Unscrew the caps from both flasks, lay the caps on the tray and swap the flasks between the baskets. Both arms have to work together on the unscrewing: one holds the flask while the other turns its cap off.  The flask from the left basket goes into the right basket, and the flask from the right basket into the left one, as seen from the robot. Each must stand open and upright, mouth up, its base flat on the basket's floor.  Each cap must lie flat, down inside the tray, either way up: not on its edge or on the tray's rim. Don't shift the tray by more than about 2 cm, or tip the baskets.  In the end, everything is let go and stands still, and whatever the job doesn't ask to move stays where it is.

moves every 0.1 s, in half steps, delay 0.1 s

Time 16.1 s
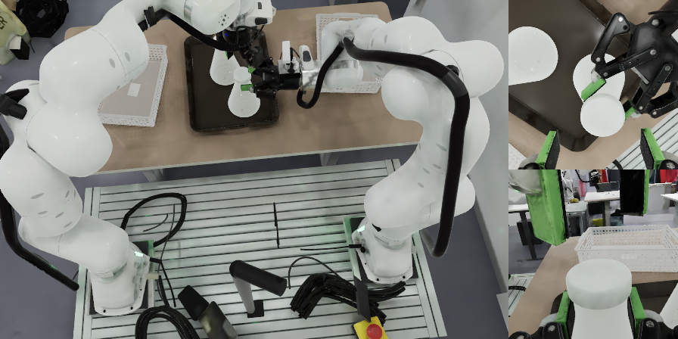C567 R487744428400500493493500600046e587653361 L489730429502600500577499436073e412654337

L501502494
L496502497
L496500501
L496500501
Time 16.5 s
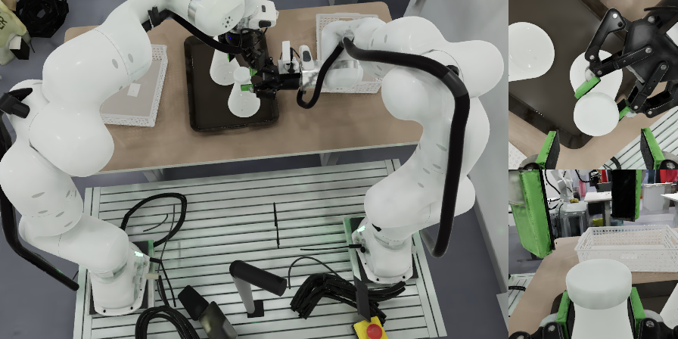C567 R487744428400500493493500600046e587653361 L490731428501600500577499436073e412654338

hold
hold
hold
hold
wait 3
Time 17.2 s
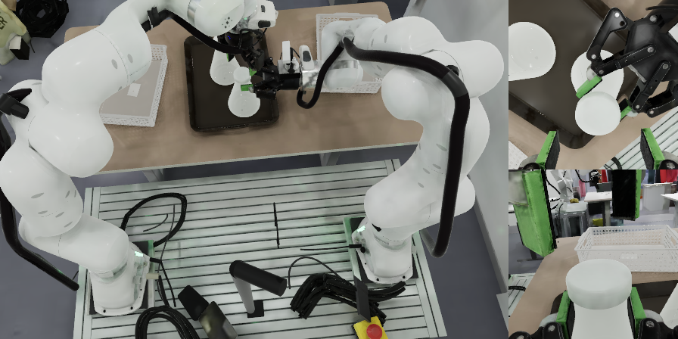C567 R487744428400500493493500600046e587653361 L490731428501600500577500436073e412654338

L500516502
L502532502
L502544502
L504542503
L502528502
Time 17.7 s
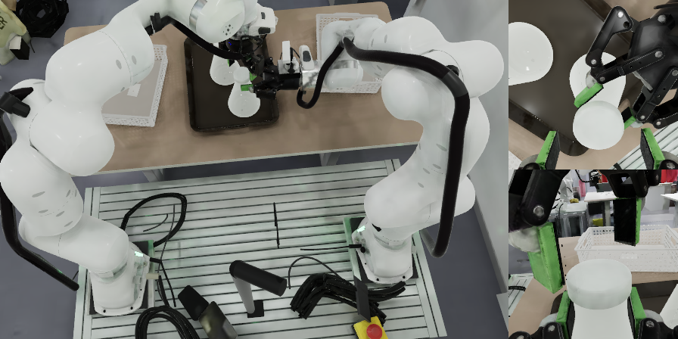C567 R487744428400500493493500600046e587653361 L490737428501600500577500436073e413655338

L502516502
L502508502500500500460
L502506500500500500460
L502504500500500500460
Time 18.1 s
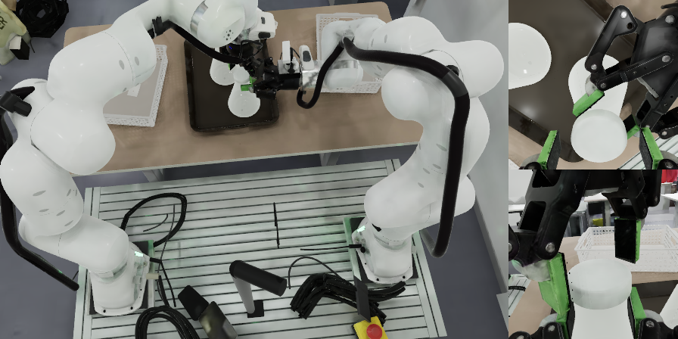C567 R487744428400500493493500600046e587653361 L490740429501600500577500436066e413655339

L502500500500500500460
L500500502500500502460
L500500502500500502460
L500500502500470500460
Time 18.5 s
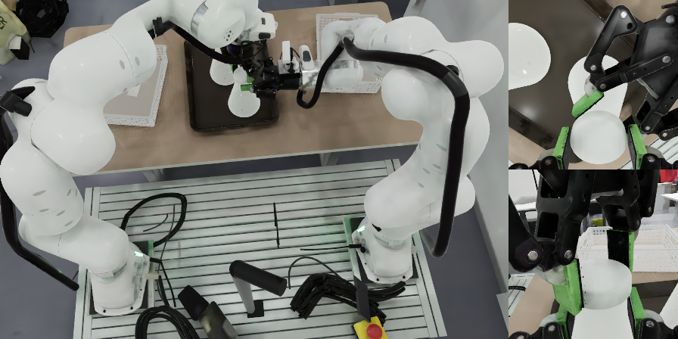C567 R487744428400500493493500600046e587653361 L490741429500600500577500436052e413655339

L500500502500440500460
L500500500500410500490
L502500500500398500490
L502500500500434500490
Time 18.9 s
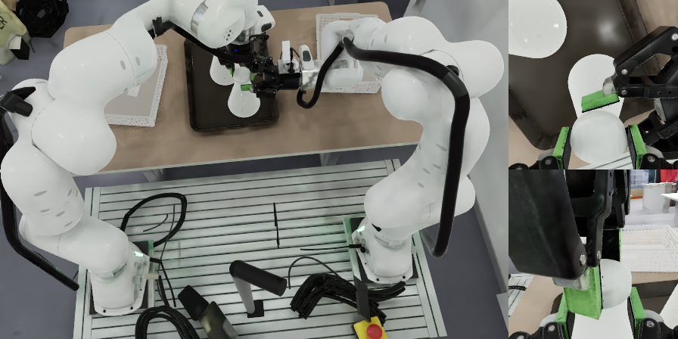C567 R487744428400500493493500600046e587653361 L490741429500600500598500482052e413655339

L502500500500430500490
L502498500500406500490
L502498500500434500490
L502496500500436500490
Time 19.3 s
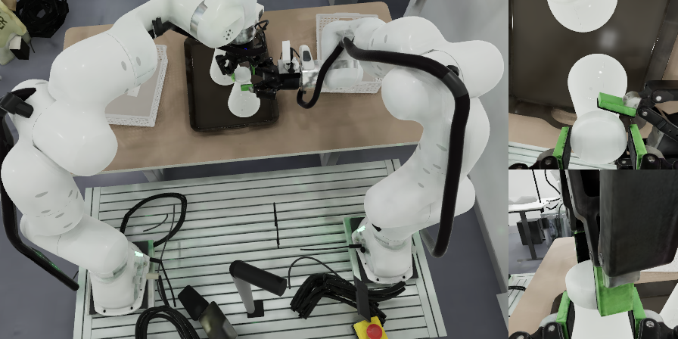C567 R487744428400500493493500600046e587653361 L490741429500600500592500539052e414655338

L502494500500410500490
L502490500500426500490
L502488498500450500490
L502492500500474500490
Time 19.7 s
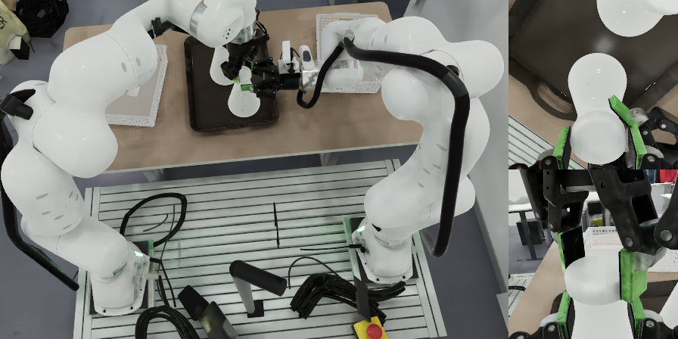C567 R487744428400500493493500600046e587653361 L490739429499600500559500581052e414654337

hold
hold
hold
L500480500
L498460500
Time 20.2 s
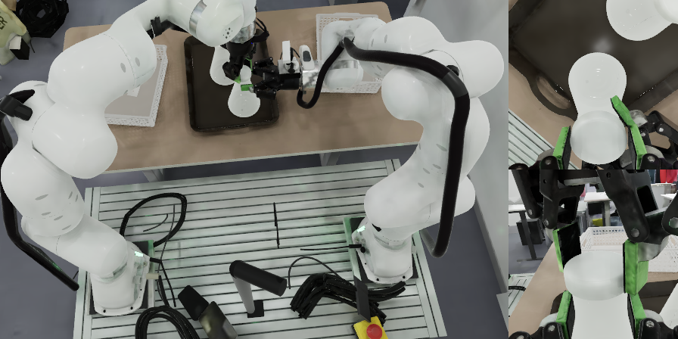C567 R487744428400500493493500600046e587653361 L490738429499600500553500585052e413654336

R500500500500500500527 L462454495
R502500502500500500527 L427464488498496500490
R502500502500500500527 L399490486498494498490
R501498504502500500520 L397506486500494498490
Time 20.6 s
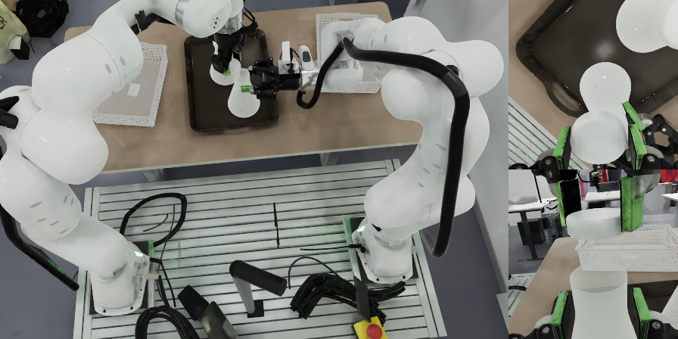C567 R487745428400500493493500600058e587653361 L480730428499600500552501586052e410651332

R526496505502500500511 L415548487500492498490
R550498507 L433576489500492498490
R573496530 L463604493500494500490
R574494552 L480608497500494498490
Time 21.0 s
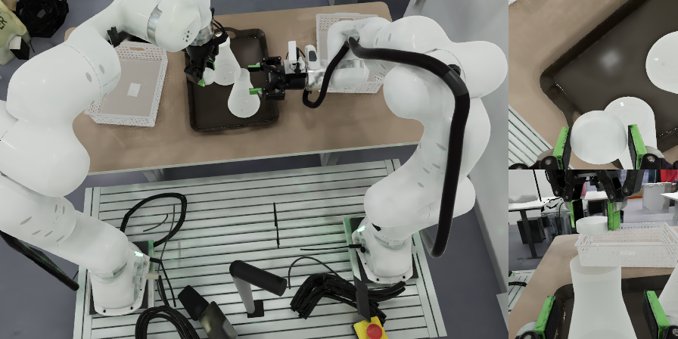C567 R493745429400500493493500600073e588654363 L463741426499600500546501589052e404648325

R534496589 L494608499500492500490
R500500609 L496608501502492500490
R462502616 L500596500
R457500611 L502584500
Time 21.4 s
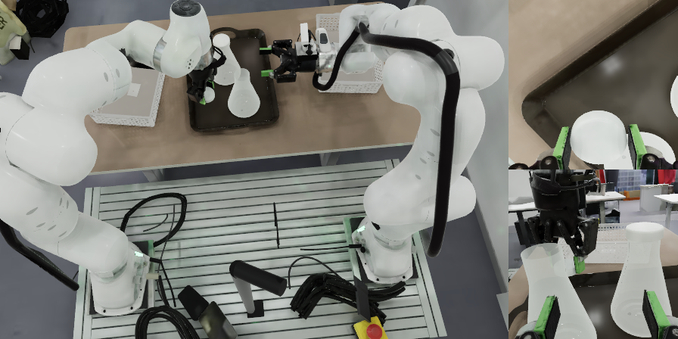C567 R499745448400500493493500600073e590658371 L461764426499600500542501591052e406650331

R440496571 L500562500
R425498534 L500550502
R436498508 L500530500
R457496506 L500520500
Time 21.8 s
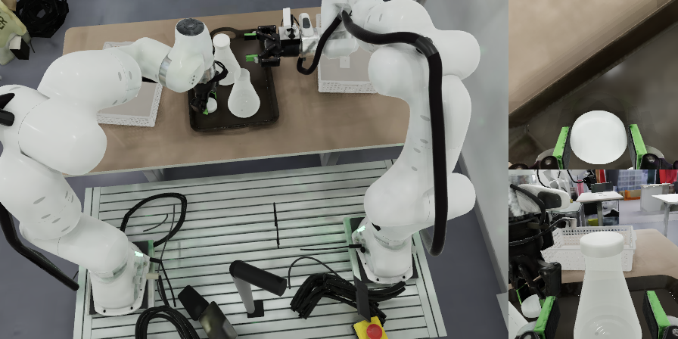C567 R486746460400500492492500600073e586666381 L461777426499600500542500591052e408652336

R489494507 L500508500
R497496504
R499496504
R499496504
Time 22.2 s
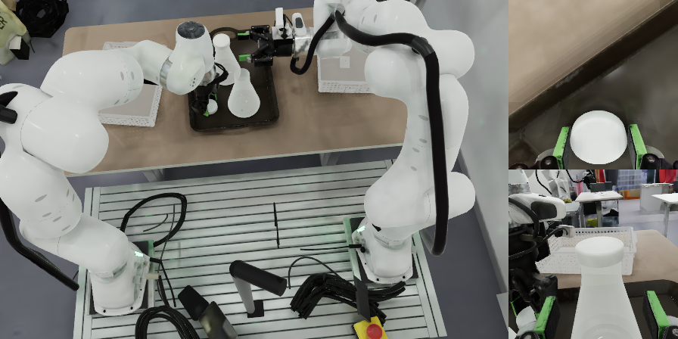C567 R483746460400500493493500600073e584666381 L461779426499600500542500591052e408653337

R499496504
R499496504
R499496504
R500496502
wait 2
R480498499 L500504500
R460496499 L500508500
R446498497 L500508500500500500518
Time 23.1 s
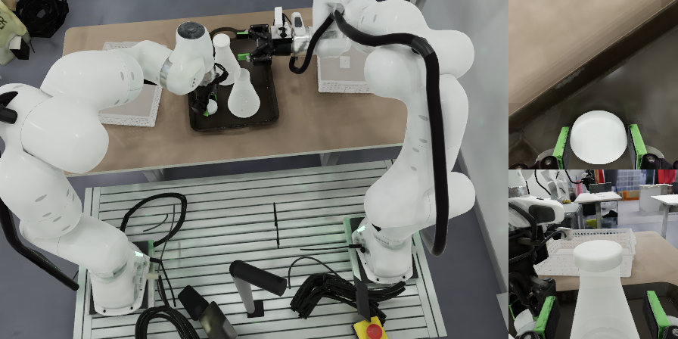C567 R480745460400500493493500600073e584667381 L461779426499600500542500591052e408653337

R448500497 L500506502500500500518
R464500501 L500502502500500500518
R474500501 L500500500498500500513
R488500502 L502476500498500500505
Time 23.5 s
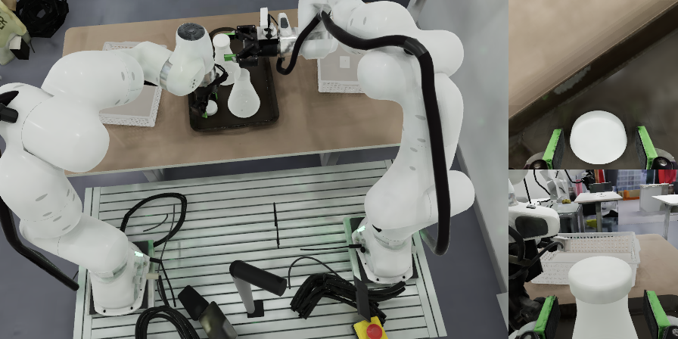C567 R471745459400500493493500600073e580668382 L461780426499600500542500591067e408653337

R496500501 L502450500
L500414498500510500500
L501398496498522500500
L502390498498538498500
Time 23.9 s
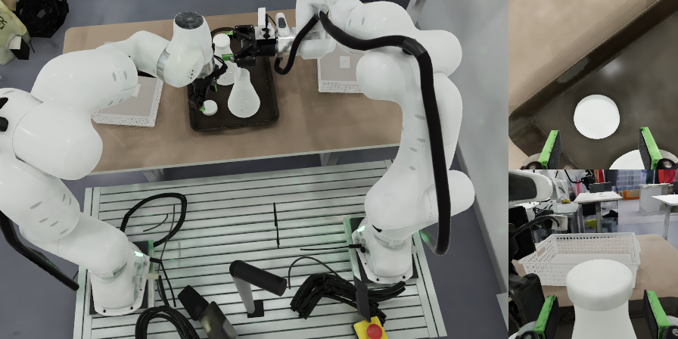C567 R470745459400500493493500600073e580668382 L461767426499600501547500588070e407651332

L502390500498552500500
L503392506498554500500
L505390511496554499500
L512400534496556499500
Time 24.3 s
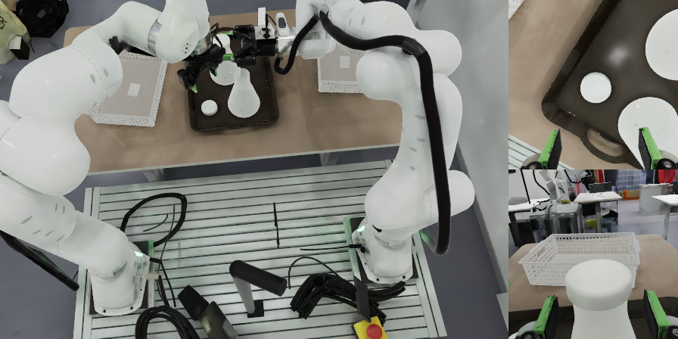C567 R470745459400500493493500600073e580668382 L461744427499600501576500565070e404649326

L519408551498556500500
L531446583498554500500
L537478600496554501500
L535502600496550501500
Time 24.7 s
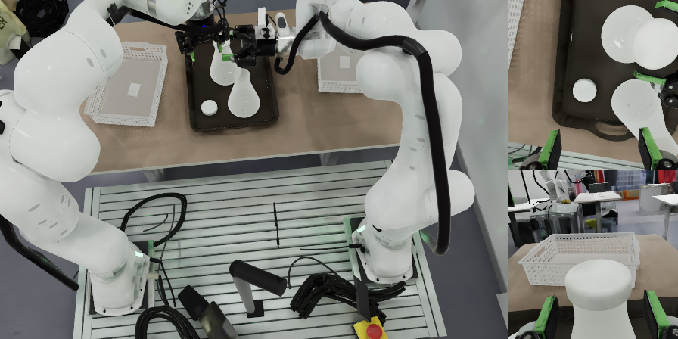C567 R470745459400500493493500600073e580668382 L466728439500600501596500529070e407652334

L533502587498544500500
L522500561500534500500
L516506547498526500500
L510512530498518500500
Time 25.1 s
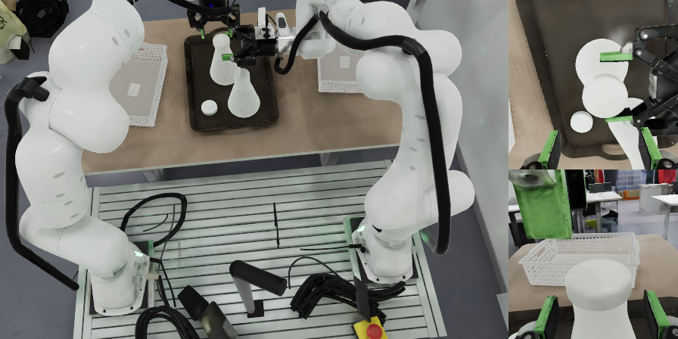C567 R470745459400500493493500600073e580668382 L472729456500600501600500499070e414662351

L507508521498512500500
L503502508
hold
hold
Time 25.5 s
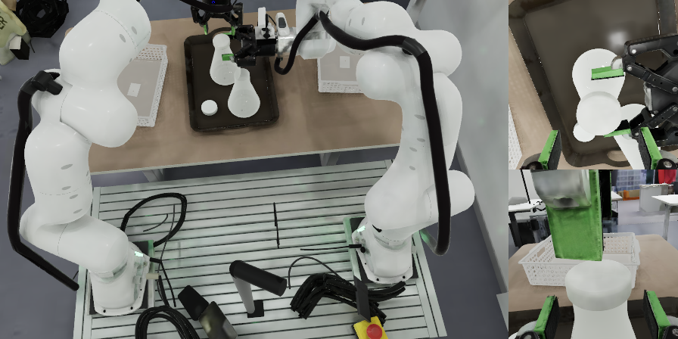C567 R470745459400500493493500600073e580668382 L473731460499600500600501492070e416666355

hold
hold
hold
hold
hold
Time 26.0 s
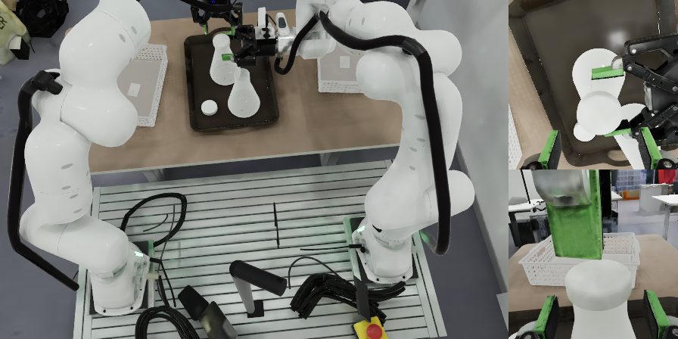C567 R470745459400500493493500600073e580668382 L473731460500600500600500492070e416666356

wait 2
R500500500500500500460 L500516500
R498500500500500500460 L500532502
R498500500500500500460 L501544504
R498500500500500500460 L501542504
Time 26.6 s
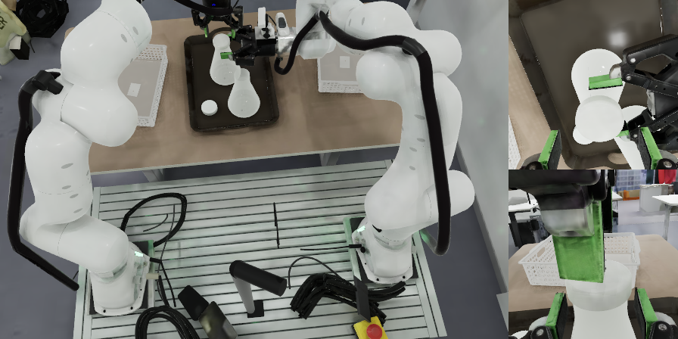C567 R470745459400500493493500600055e580668382 L473735460499600499600500492070e416666356

R500500500500502500460 L500526500
R500500500500502500460 L500516500
R500500500500500500460 L498508500502500500460
R500500498500500500460 L498506500502500500460
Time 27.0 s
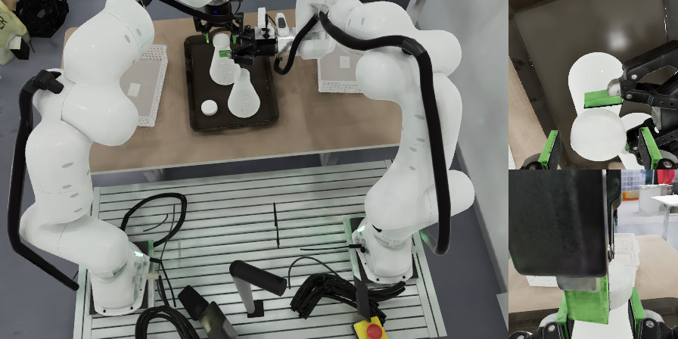C567 R470745459400500493493500600046e580668382 L473740460500600500600500492069e416667356

L498502500500498500460
L498500500500498500460
L500500500500500498460
L502500500500500498460
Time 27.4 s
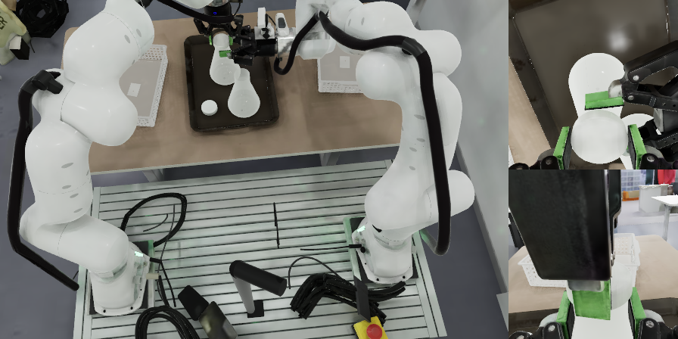C567 R470744459400500493493500600046e580668382 L473741460500600500600500492051e416667356

L500500500500470498460
L500500500502440500490
L502500500502410500490
L502500500502396500490
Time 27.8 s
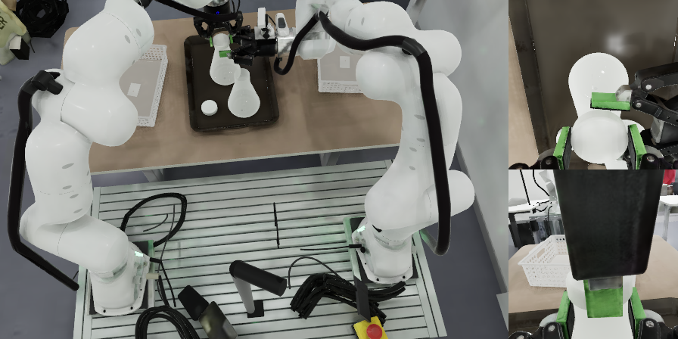C567 R470744459400500493493500600046e580668382 L473741460500600500597500523051e416666356

L502500500500434500490
L500498500500432500490
L500498500500404500490
L502498500502434500490
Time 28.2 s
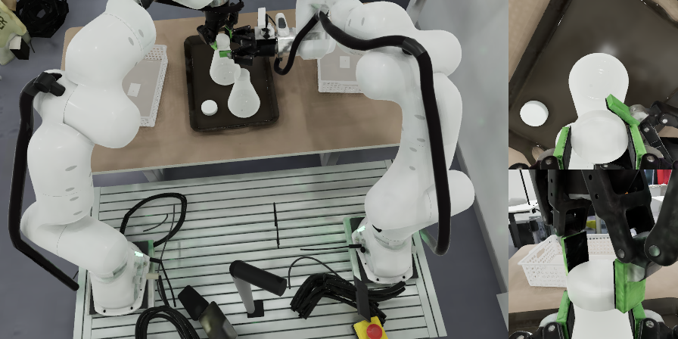C567 R470744459400500493493500600046e580668382 L473741460500600499564501576051e417666355

L502494500502438500490
L500492500502410500490
L500490500502424500490
L500490500502448500490
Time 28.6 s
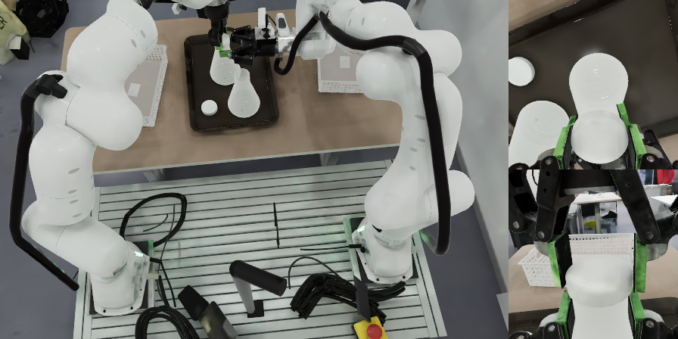C567 R470744459400500493493500600046e580668382 L473740460499600500513501599051e418665353

L500494500500474498490
L502498500500494500490
hold
hold
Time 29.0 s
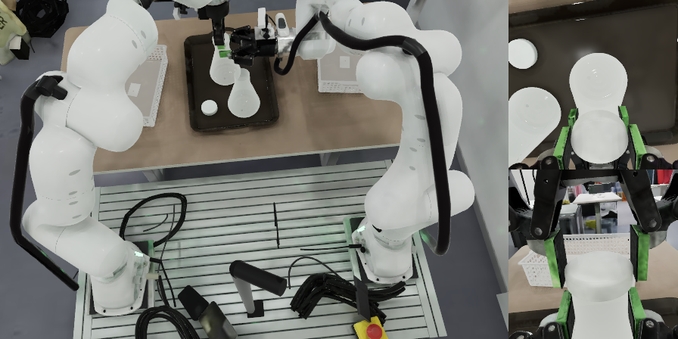C567 R470744459400500493493500600046e580668382 L473739460499600499496501600051e419665353

hold
hold
L500478502
L498458502
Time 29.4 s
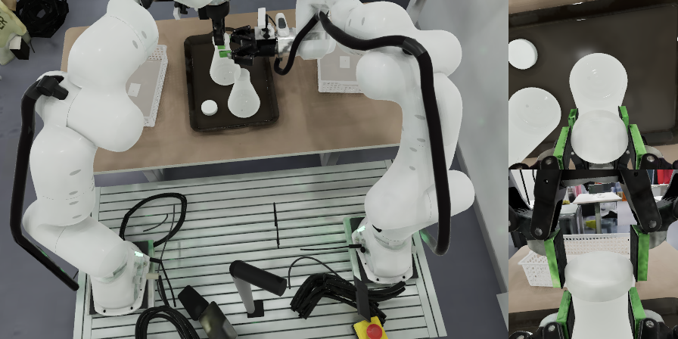C567 R470744459400500493493500600046e580668382 L473738460499600500496500600051e418665352

R508494501 L463452489
R516486504 L429466476498498500490
R533470507 L419522475
R544458506 L434570479500496498490
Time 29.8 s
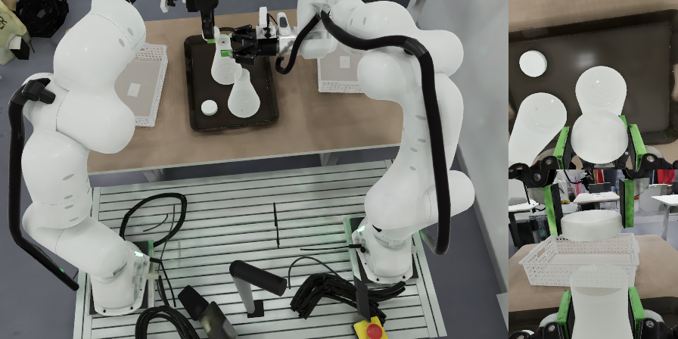C567 R471743460400500493493500600046e581667381 L464731458499600499495501600051e415661349

R557450508 L468614486
R562450506500502500490 L485614492502496500490
R568452507500504500490 L495608495
R568456507498506500490 L496610499500496500490
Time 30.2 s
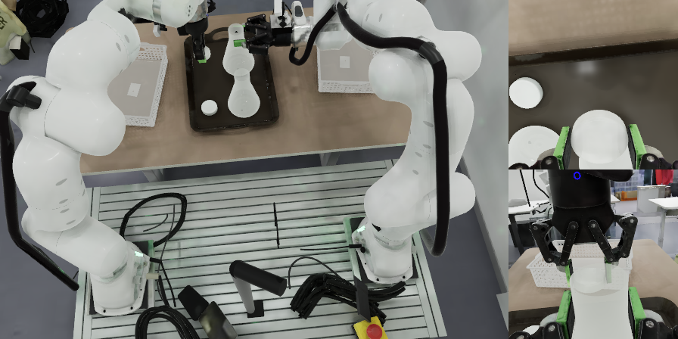C567 R483734461400500494494499600046e586662376 L457752455500600500492500600051e412659347

R570462507498506502490 L496600499
R571464510500506502490 L498586500
R576468508500506500490 L498562498
R576468508500506500490 L500550498
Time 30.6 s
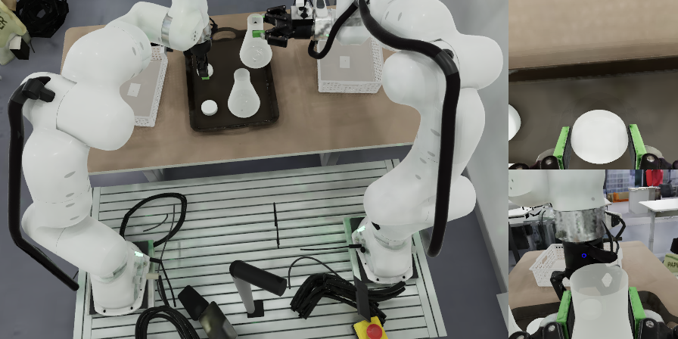C567 R498726464400500499499500600046e590657370 L457772456499600499491500600051e415663351

R576472508 L500532498
R575478510500504502490 L500522498
R577482512500506502490 L498512498
R578482508500506500490 L498510498
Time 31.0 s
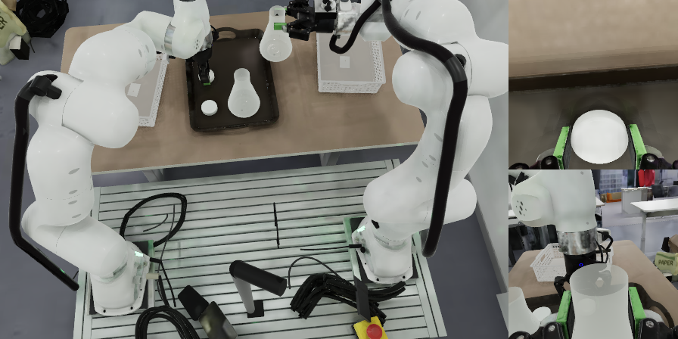C567 R514722466400500503503500600046e595654365 L457779456499600500491500600051e416665353

R578484506500506500490 L498508498500500500518
R580486509500506500490 L498506498500500500518
R578492508500506502490 L498502498500500500518
R577492510500504502490 L498500498500500500513
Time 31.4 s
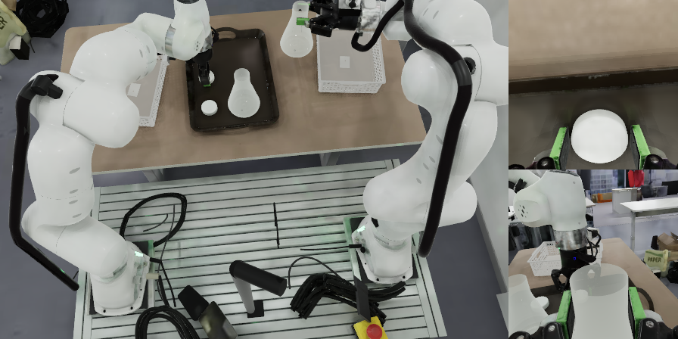C567 R530720468400500508508500600046e598653363 L457780456499600500491500600060e416665354

R577494510500504502490 L498478498500500500505
R579494511500506500490 L498454498
R579498513 L499416496500504500500
R577500510500504500490 L496398497498508502500
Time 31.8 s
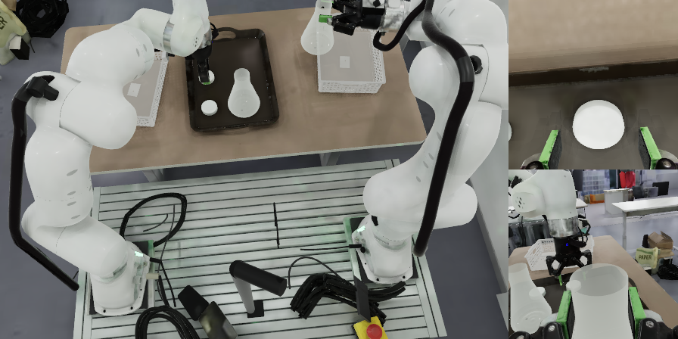C567 R547719470401500512512500599046e602653363 L457773456500600500491500600069e415663352

R577506512500506502490 L499386496498520502500
R577512512500506502490 L499382496498530502500
R571524512 L508380489500532500500
R567534511 L512380483500532500500
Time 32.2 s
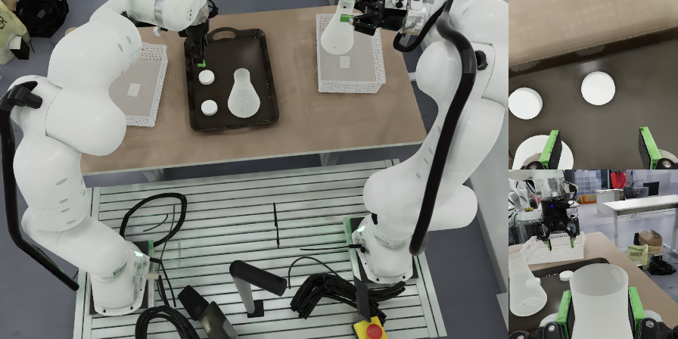C567 R563722473401500516516500599046e606655365 L458749455500600500508500600069e412658346

R549552509 L537400465498532502500
R535564507 L557418449498532502500
R518562504 L580458432500532502500
R512556504 L585486423500532502500
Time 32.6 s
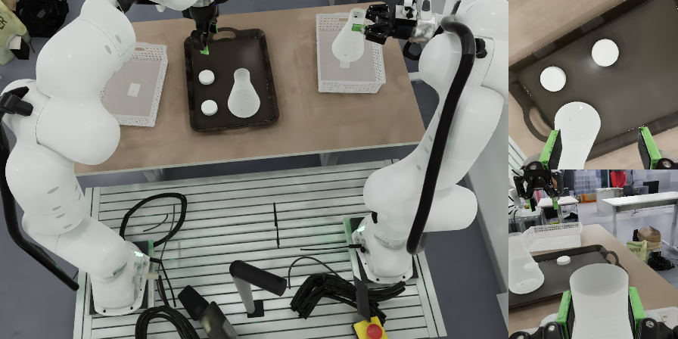C567 R572734474401500516516500599046e610660373 L468728447500600500533500595069e412656341

R510540503 L578508428500528502500
R508530503 L570508441500524500500
R506518503 L548508456500518500500
R504512503 L535512464500514500500
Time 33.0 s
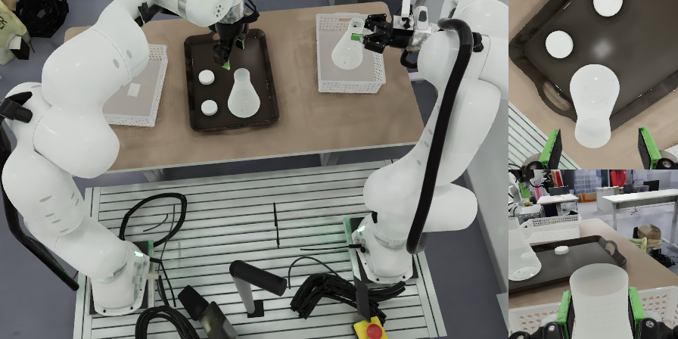C567 R574743474401500516516500599046e612664378 L485728433500600500551500586069e414654336

R504504503 L521514479502510500500
R504498503 L514512486502506500500
R504494501 L503504494
R504496501
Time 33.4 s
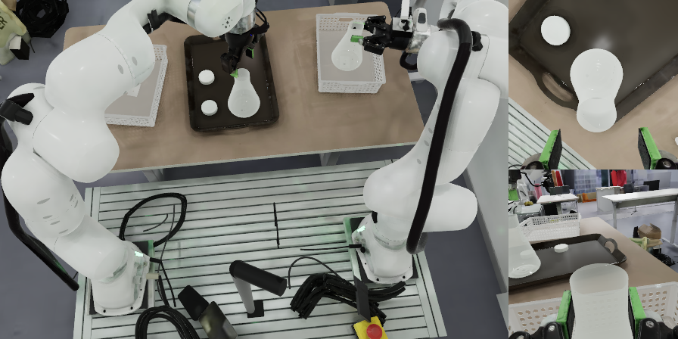C567 R574745474401500516516500599046e612665379 L490731428500600500556500583069e415654335

R502496500 L496500499
R502496500
R502496500
R502496502
R502496502
R502496502
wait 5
R500504500 L498520502
R500506500 L498540502
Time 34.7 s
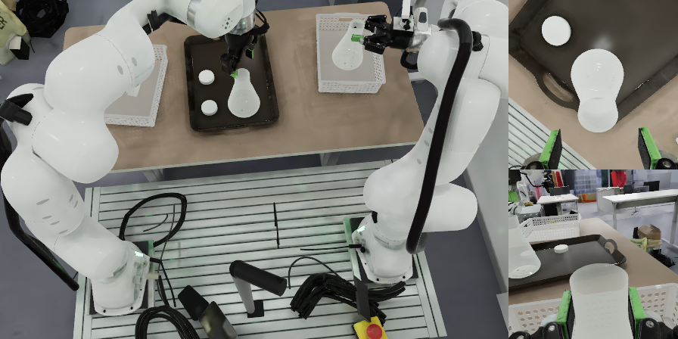C567 R574744474401500516516500599046e612665379 L490731428500600500557500582069e415654335

R500508500500502500535 L500554502
R500506500500502500535 L500550502
R500504500500502500535 L500536502
R500502500500500500528 L500526502
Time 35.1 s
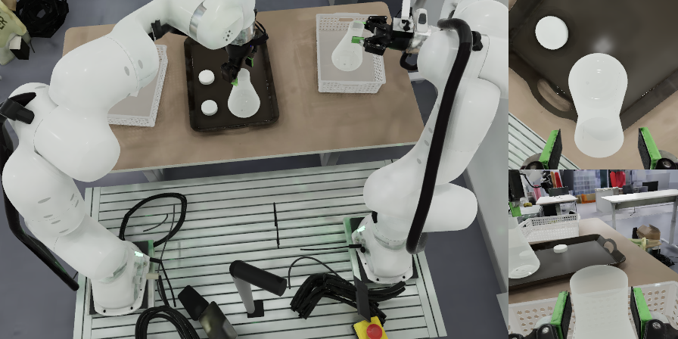C567 R574745474401500516516500599058e613665379 L489741428500600500556500583069e415654335

R525496495500500498519 L500512502
R552492491500500498510 L500504500
R581472485
R587460481
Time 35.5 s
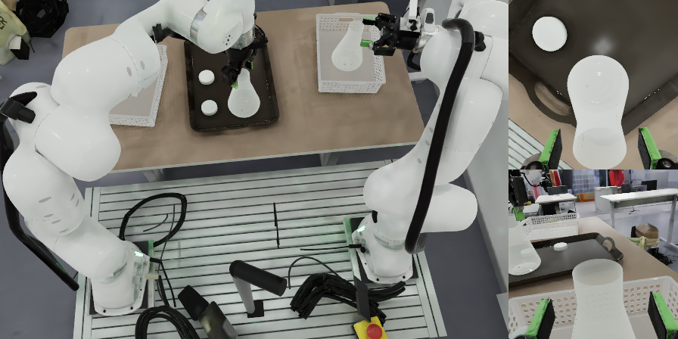C567 R582743474401500517517500599081e614665378 L489743428500600500556500583069e415654336

R564458486
R542464491
R511486495
hold
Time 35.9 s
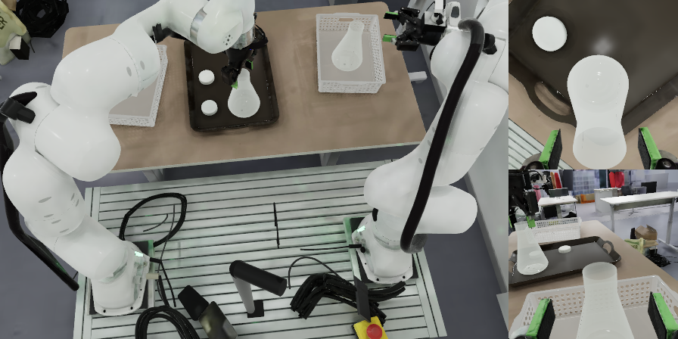C567 R594735471401500517517500599081e618664376 L489743428500600501556500583069e415654336

R498504498
hold
hold
hold
L502502500500500500460
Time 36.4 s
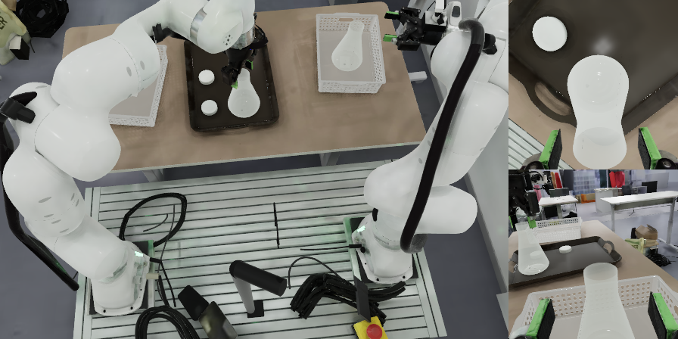C567 R594735471401500517517500599081e618663375 L489743428500600500556500583069e415654336

L502504498500500500460
L502504498500500500460
L500502500500500500460
L502502502500500500460
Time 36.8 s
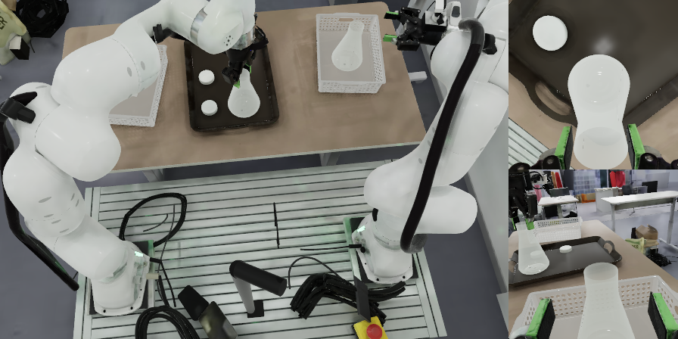C567 R594735471401500516516500599081e618663375 L489744428499600500557500582047e415654336

L500502502500500500460
L496480503500500500460
L490456503500500500460
L467428506
